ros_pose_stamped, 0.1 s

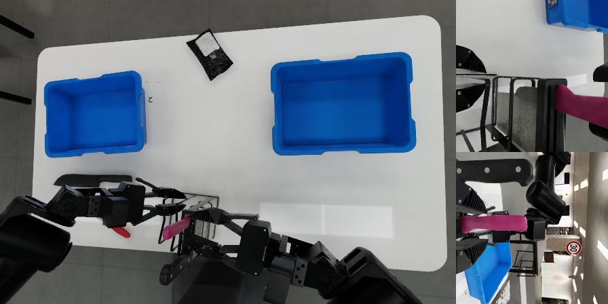R 327 -53 245, 19 98 -8, 98 -19 0, 33. L 352 27 111, -8 -69 -72, -100 10 1, 13. Camera 450 -200 702, 4 18 -98, 1 -98 -18
right_pose: {position: {x: 0.3271, y: -0.0534, z: 0.2452}, orientation: {x: -0.566, y: -0.466, z: -0.526, w: 0.431}}
right_gripper: {position: 0.0332}
left_pose: {position: {x: 0.3518, y: 0.0268, z: 0.1110}, orientation: {x: 0.623, y: -0.685, z: 0.249, w: 0.283}}
left_gripper: {position: 0.0135}

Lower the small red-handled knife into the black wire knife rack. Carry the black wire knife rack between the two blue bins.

right_pose: {position: {x: 0.3215, y: -0.0875, z: 0.2383}, orientation: {x: -0.573, y: -0.473, z: -0.514, w: 0.428}}
right_gripper: {position: 0.0236}
left_pose: {position: {x: 0.3526, y: 0.0360, z: 0.1209}, orientation: {x: 0.622, y: -0.687, z: 0.251, w: 0.280}}
left_gripper: {position: 0.0196}
